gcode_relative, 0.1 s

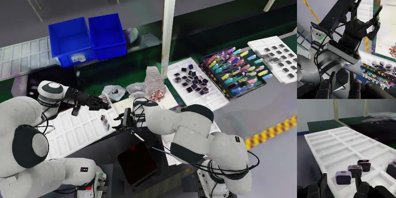R 328 248 113, 10 92 -39, 99 -10 0, 57. L 355 256 320, -15 -88 -44, 89 8 -46, 30. Camera -104 3 1147, 52 0 -86, -4 -100 -2

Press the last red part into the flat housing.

T1 G91 G1 X-1.6 Y-2.5 Z4.7 A0.0 B0.0 C0.0 S57.7
T2 G91 G1 X-0.1 Y0.0 Z-0.3 A0.0 B0.0 C0.0 S30.4
